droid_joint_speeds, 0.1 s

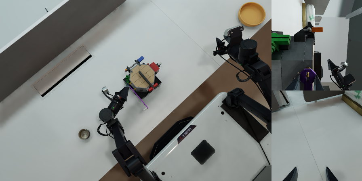R joints -15 44 53 -36 5 6, 271 -391 268, 81 -32 -49, -38 -92 -3, 39. L joints -10 115 57 60 65 -88, 427 76 156, 27 -96 1, -2 0 100, 20. Camera 204 200 1200, 17 -13 -98, -69 -73 -2

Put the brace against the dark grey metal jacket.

[-0.04, -0.02, -0.02, 0.02, -0.06, 0.02, 0.55, 0.01, 0.00, 0.01, -0.01, 0.00, 0.00, 0.89]
